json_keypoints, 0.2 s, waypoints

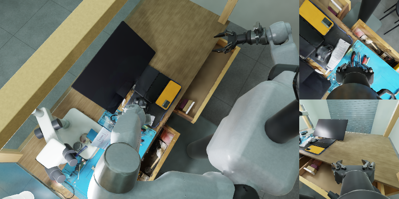R 292 -453 85, 75 31 -58, 37 -93 -1, 89. L 388 172 12, -1 0 -100, -67 74 1, 18. Camera 248 258 1059, 16 -24 -96, -83 -55 0
{"right": {"points": [201.7, -490.2, 154.6, 271.9, -402.5, 85.4, 312.1, -504.3, 83.9]}, "left": {"points": [389.3, 171.4, 131.9, 375.0, 185.9, 12.1, 400.3, 158.0, 11.7]}}

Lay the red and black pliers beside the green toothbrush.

{"left": {"points": [390.8, 168.8, 151.3, 383.5, 176.1, 31.3, 396.9, 161.3, 31.3]}}
